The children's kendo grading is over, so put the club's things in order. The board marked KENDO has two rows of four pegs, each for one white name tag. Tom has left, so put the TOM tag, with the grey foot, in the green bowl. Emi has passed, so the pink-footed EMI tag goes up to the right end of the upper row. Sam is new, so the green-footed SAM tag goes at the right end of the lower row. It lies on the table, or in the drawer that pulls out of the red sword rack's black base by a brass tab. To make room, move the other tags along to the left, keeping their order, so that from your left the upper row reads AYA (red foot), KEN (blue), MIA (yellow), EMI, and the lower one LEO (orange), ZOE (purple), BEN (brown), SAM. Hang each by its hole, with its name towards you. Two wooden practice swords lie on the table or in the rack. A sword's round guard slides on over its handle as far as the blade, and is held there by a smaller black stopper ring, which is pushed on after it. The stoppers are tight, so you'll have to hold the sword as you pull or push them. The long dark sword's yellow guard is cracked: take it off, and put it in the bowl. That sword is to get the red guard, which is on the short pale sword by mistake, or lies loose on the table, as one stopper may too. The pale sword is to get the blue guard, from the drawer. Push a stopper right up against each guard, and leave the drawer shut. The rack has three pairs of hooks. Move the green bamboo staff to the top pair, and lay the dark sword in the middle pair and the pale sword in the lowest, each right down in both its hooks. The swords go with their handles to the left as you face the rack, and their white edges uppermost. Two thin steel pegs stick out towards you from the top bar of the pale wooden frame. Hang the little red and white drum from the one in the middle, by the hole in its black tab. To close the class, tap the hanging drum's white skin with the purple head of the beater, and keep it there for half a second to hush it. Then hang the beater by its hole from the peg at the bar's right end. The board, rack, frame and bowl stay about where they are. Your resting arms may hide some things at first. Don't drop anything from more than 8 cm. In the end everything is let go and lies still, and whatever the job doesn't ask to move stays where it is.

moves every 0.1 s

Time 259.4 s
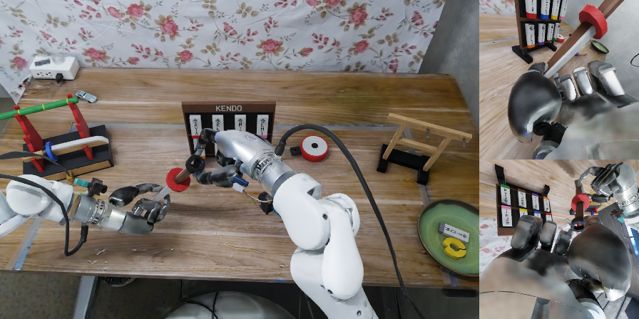C555 R481646349418556512495513401033e566666248 L455689358560513579566548442010e370616263

R497505501499499500490
R497504500
R498503501
R498503501
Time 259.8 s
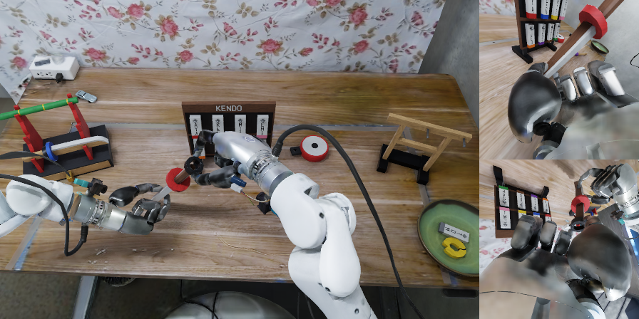C555 R480648349418556511495513401033e565666248 L455689358560513579566548442010e370616263

R498504500
R497504500
R497504500
R497505500
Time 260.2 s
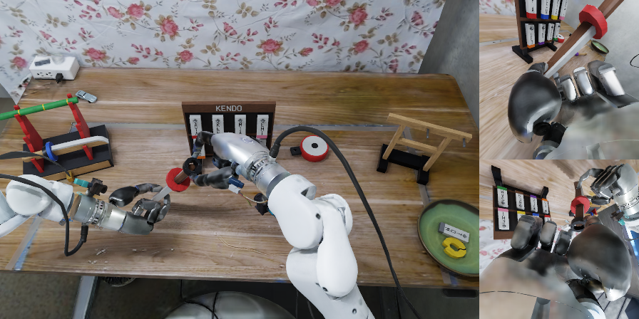C555 R479649349418556511496513401033e565666248 L454689358560513579566548442010e370616263

R497505500
R497507500
R496508501
R497506500
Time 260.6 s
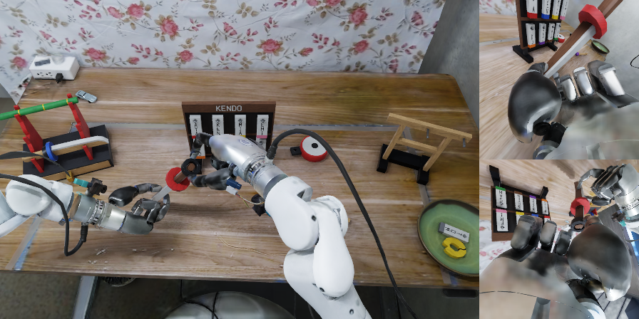C555 R478651350418556511495513401033e565667247 L454689358560513579566548442010e370616263

R498504499
R499502499
R499502499
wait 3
R496507501
R492514503
